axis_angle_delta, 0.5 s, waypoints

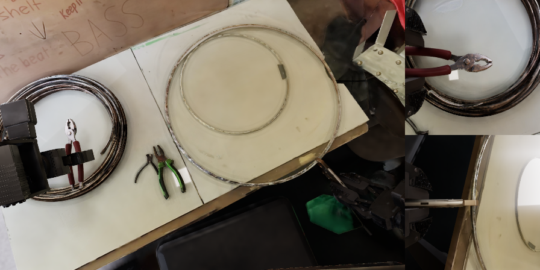R 129 -334 5, 65 27 -71, 39 -92 0, 12. L 424 309 109, 25 -3 -97, -11 -99 0, 44. Camera 212 40 764, 23 -8 -97, -35 -94 -1

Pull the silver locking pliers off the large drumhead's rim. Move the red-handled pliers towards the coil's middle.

right position: 0.2 0.2 0.3; rotation: 0.25 -0.94 0.23 0.6; gripper: 0.0
left position: 8.0 9.5 -2.7; rotation: -0.05 -0.11 0.99 6.1; gripper: 0.0
